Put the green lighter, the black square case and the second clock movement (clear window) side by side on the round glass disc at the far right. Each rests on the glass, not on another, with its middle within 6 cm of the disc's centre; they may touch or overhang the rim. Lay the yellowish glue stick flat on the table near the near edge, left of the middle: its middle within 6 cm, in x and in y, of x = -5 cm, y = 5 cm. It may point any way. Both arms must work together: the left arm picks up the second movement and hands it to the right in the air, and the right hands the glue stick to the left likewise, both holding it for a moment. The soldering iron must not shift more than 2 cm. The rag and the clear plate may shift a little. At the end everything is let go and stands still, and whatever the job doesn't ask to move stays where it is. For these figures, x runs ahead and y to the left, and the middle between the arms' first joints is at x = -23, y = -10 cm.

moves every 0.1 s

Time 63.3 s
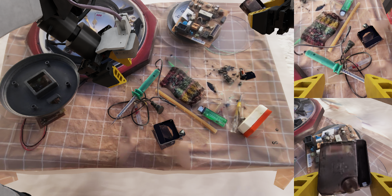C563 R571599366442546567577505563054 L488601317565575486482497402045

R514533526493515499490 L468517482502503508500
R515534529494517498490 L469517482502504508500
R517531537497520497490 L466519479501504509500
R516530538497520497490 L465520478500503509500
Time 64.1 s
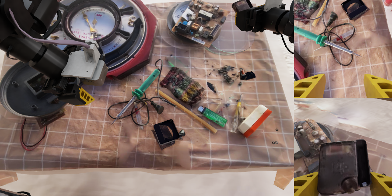C563 R574616383466550580593504537054 L471603307555583492478505403044

R515531528500520497490 L481513487497501503500
R514524522500516497490 L485513490496501502500
R513524517499512498490 L490513491496501502500
R512521516500510498490 L493513493495501502500
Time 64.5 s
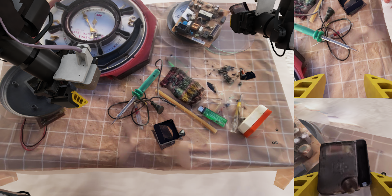C563 R575623387476551583597503526054 L467603305554584492477505403044

R511517514501508498490 L494513493495500502500
R508518512500506498490 L494513493495500502500
R507517511500505498490 L494513494495500501500
R507518510500505498490 L496511496496500501500
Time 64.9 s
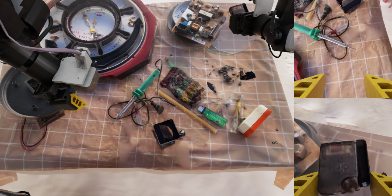C563 R576625389479550584597502523054 L466604304553584491477504403044

R507518509500505498490 L498508497497500501500
R506521508499504498490 L499506498
R506524507498504498490 L499505499
R506526506498504498490 L500504500
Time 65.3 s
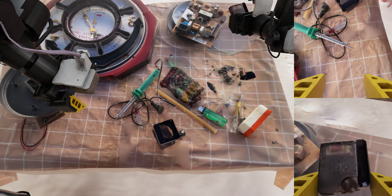C563 R576625390479548585597502523054 L466605303553584489477502403044

R505526506498504498490 L500503500
R506527505497504498490
R506526504496504498490
R506526503496504499490
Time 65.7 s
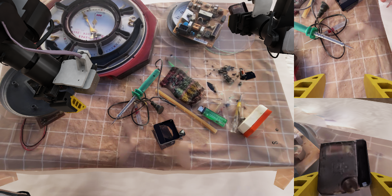C563 R575625390479547586597501523054 L466606303552584489477501403044

R506526503496504499490
R506526503496504498490
R505525501496504498490
R504517500497503499490
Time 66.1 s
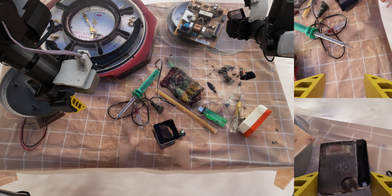C563 R576632391481550585598501521054 L466606303552584489477501403044

R503500501
R503500501
R503500501
R503500501
